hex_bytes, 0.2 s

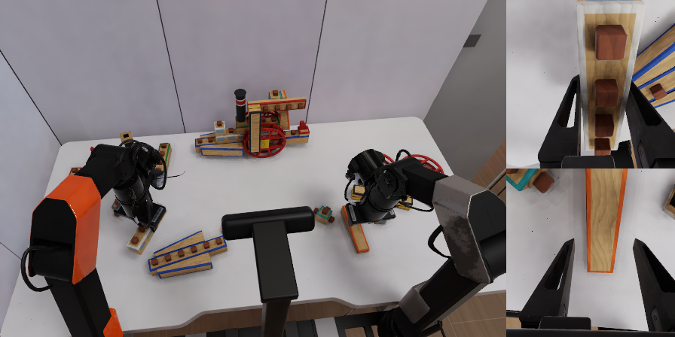R 269 771 440, -4 99 16, 98 1 18, 47. L -255 751 417, 0 100 1, 94 1 -34, 31. Camera 830, 0 78 62, 100 0 0

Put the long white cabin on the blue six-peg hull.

80080080080080080082F88DA0174B80380FBA2FFF
